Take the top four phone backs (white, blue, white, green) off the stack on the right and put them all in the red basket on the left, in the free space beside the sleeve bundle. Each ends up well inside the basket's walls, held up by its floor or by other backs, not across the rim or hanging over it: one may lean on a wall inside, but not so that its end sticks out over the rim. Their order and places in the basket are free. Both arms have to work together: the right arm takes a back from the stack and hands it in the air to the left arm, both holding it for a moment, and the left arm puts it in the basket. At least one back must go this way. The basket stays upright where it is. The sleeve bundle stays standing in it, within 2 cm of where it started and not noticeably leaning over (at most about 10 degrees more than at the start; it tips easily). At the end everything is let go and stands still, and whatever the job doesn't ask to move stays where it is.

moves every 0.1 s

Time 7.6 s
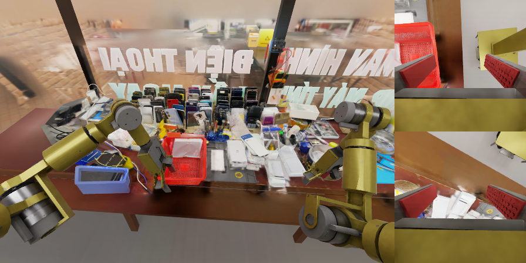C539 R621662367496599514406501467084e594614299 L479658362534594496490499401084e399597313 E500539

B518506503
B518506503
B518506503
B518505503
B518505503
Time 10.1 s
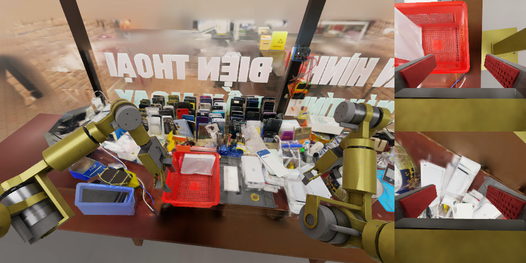C540 R619664367496599514406501466084e592616299 L476660362534594496490499401084e397599312 E500539

B518506503
B518506503
B518506503
B518506503
B518505503
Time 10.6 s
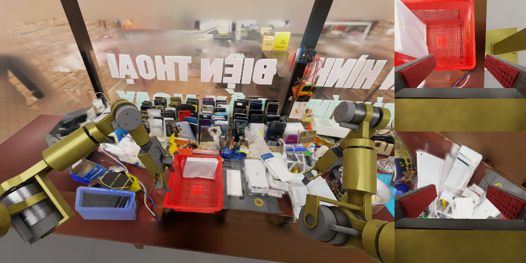C539 R614661370496599514406501467084e587613302 L471658365534594496489499401084e392596316 E500539

B519505504
B519505503
B519506503
B519506503
B518506503
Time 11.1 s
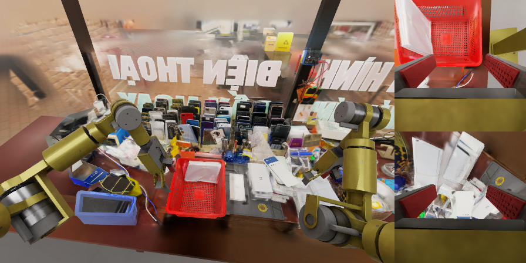C539 R619664369496599514406501466084e592616300 L476660363534594496490499401084e397599313 E500539

B518506503
B518505503
B518505503
B518505503
B518506503
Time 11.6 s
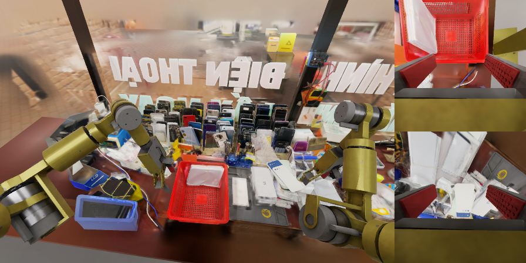C540 R621665369496599514406501466084e594617300 L478661362534594496490499400084e399600312 E500539

B518506503
B518506503
B514504502
B509503502
hold
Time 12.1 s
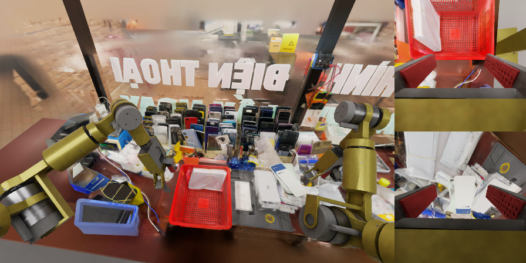C539 R623663371496599514406501467084e596615302 L480659366534594496489499401084e401598317 E500539

hold
hold
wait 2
R498508502501500501500
R496516504503500501500
R493529505505500501500
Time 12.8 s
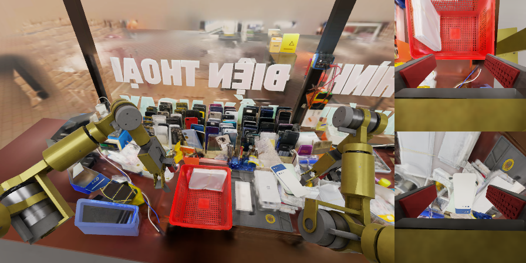C539 R622668372495598518406501467084e595618300 L480659366534594496489499401084e401598317 E500539

R490540507507500502500e502528472
R492536504505500502500e509525475
R498530499
R500519499
R500510499
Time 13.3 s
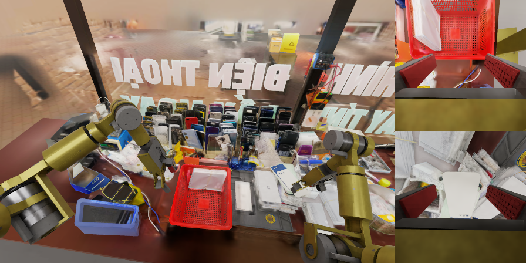C539 R619683374493597524406501467084e596627291 L480659366534594496489499401084e401598317 E500539

R500504499e510506494
Re510505495
R502500500
hold
hold
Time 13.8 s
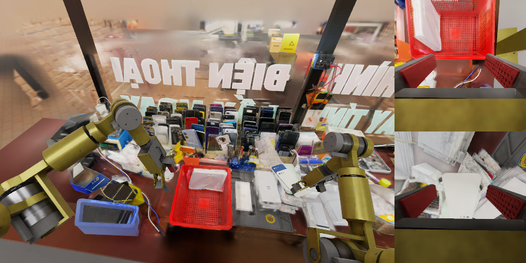C539 R619684374493597524406501467084e599628289 L480659366534594496489499401084e401598317 E500539

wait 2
R500502500
R500504500
R500507499501501501500
R500509499e512508491
R500508498e515507493
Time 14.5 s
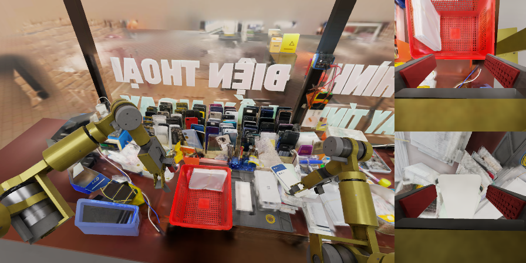C539 R619687374492597525405500468084e601630287 L480659366534594496489499401084e401598317 E500539

R503505498
R501502500500500500474
R500501500500500500474
R500500500500500500481
R500500500500500500490
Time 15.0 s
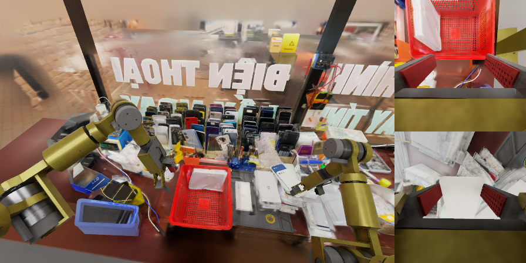C539 R619688374492597525405501468069e602631286 L480659366534594496489499401084e401598317 E500539

R500500500500500500490
R500500500500500500490
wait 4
R500498500
R500495500
R497487499
R494481497e505499502
R487472494e503499503
R483465491500499499490
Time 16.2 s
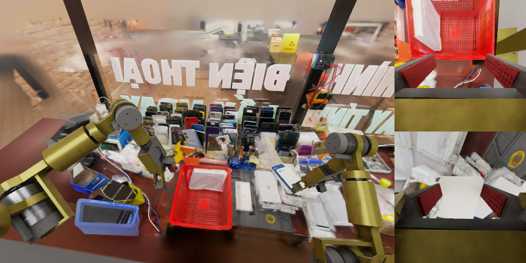C539 R615678371493597524405501468069e602630288 L480659366534594496489499401084e401598317 E500539

R470468491500494500490
R460472491501490500490
R450483492501485500490e492501500
R442492494501480500490e496501499
R441497494500478499490 L500500499
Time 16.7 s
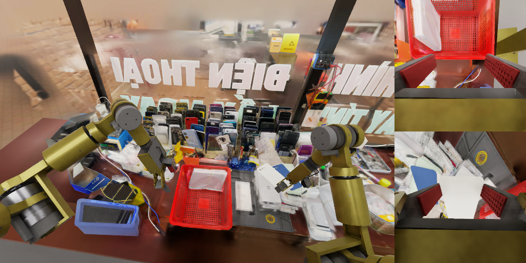C539 R590667367487597522417502444069e597629289 L480659366534594496489499401084e401598317 E500539

R439499495500478499490 L501500499
R438500495501478499490 L509499499
R437500494500477500490e499495507 L517498499500499501500
R438500494500477500490e503492512 L529497498500500502500
R442500495501477499490 L539496497501500503500
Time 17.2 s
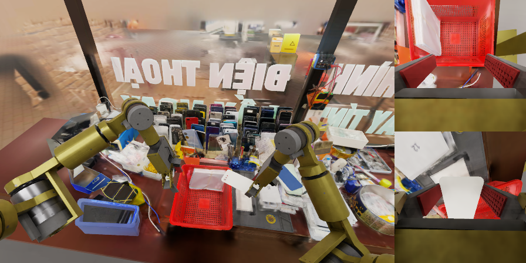C539 R556668364479597515449503414069e592626293 L490659365531595496490499401084e409596318 E500539

R439500495500477499490 L538499497
R438499495500478499490 L533503497500501502500e528485502
R446498495501481499490e495481519 L520508497e517489501
R454498496501483500490e500480520 L510510499
R471500498500488499490 L504509499
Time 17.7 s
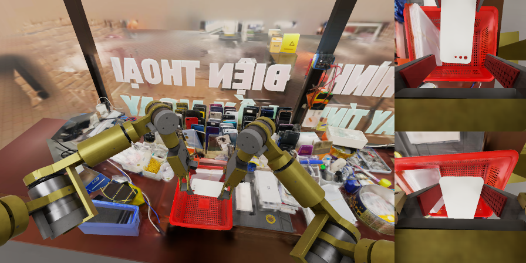C539 R527668362476597507484503401069e587617301 L501662364529596496490499401084e420591318 E500539

R482499499500493499490 L501506499
R491499499500497500490e504493507 L500503500
Re508496506
R502500502
hold
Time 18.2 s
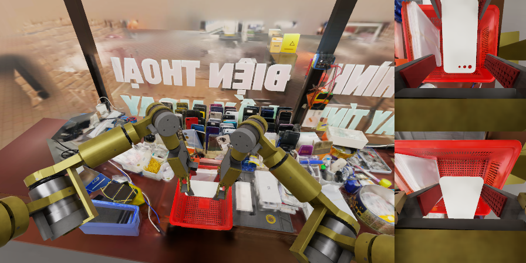C539 R523668362476597506488503401069e587614303 L502663364529596496490499401084e420592318 E500539

hold
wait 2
L501503500
L501506500
L502509500
L502511500501501499500
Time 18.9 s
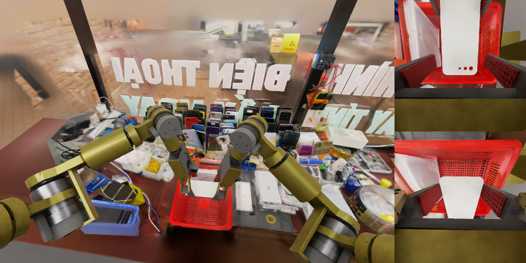C539 R523668362476597506488503401069e587614303 L503666364529595497489500401084e420593317 E500539

L502509500
L501507500
L501503500500500500474
L500501500500500500474
L500500500500500500481
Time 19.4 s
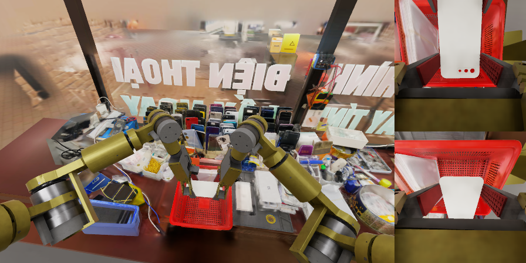C539 R523668362476597506488503401069e587614303 L503668364530595497489500401070e420594317 E500539

L500500500500500500489
L500500500500500500489
L500500500500500500489
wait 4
R500500500500500500514
R500500499500499500514
R500500500500500500512
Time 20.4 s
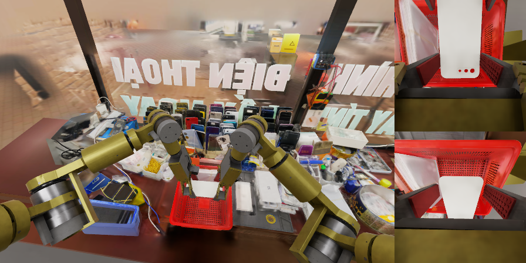C539 R523668362476597506489503401079e587614304 L503668364530595497489500401070e420595317 E500539

R501500500500500500505
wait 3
R501499500
R504499500
R515497499500502500500e522499506 L499501499
R526495499500504500500e531500506 L499503499
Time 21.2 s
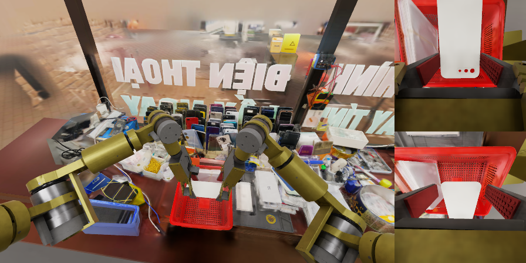C539 R528667361476597506487503401081e592615304 L503669364530595497488500401070e420595316 E500539

R542496504499509499500 L498515498
R549497505498514499500 L497525497500500501490
R552499507497519499500 L496539497
R554501510496523499500 L497549498
R553502511496524499500 L498548497
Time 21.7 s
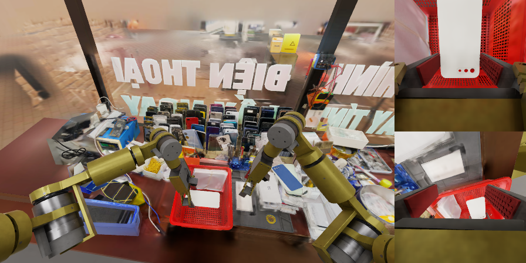C539 R555666365480598508454498411081e605618302 L501687363529596497489501401070e420602313 E500539

R553502511496525499500 L499542498
R554502511496525499500 L500531498
R554502511496525499500 L500521498e511506494
R553501511496525499500 L500513499e509504495
R553501511496525499500 L501508499
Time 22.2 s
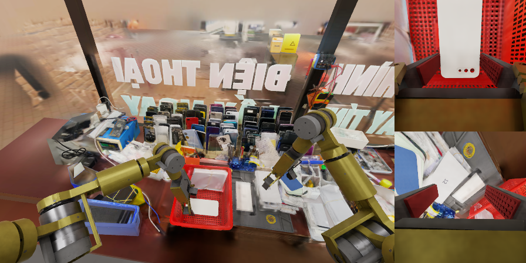C539 R584667370486599509418493444081e613618301 L501700363529596497488500401070e424605310 E500539

R553504512496524499500 L500503500499499500514
R553506512496522500500 L500500500499499501514
R550513513497516500500 L500491500500500500512
R547519514498511499500e512494502 L500483500500500500505
R538525513499507499500e509496501 L499469501
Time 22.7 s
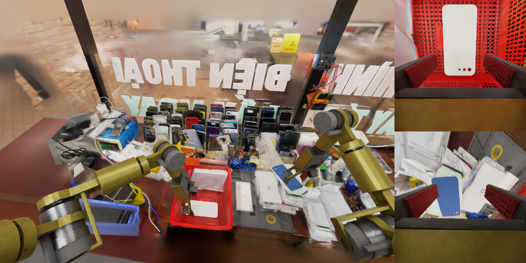C539 R610674377490599507404492473081e621615302 L502695363528596496489499401081e423604311 E500539

R528528513 L501456501
R519524508 L494454502
R510519505 L487453503
R504513503 L473462506
R502507501 L462471507
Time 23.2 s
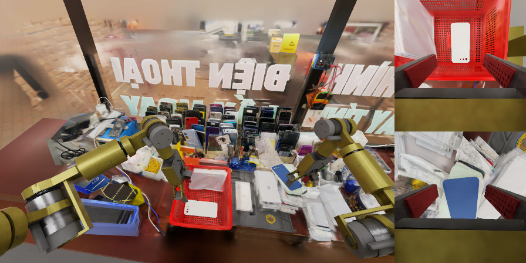C539 R617685381490599507404492474081e624614302 L493673364528596496489500401082e414600315 E500539

R500503500 L451480508
L444486509
L449489508
L456490507
L469493505
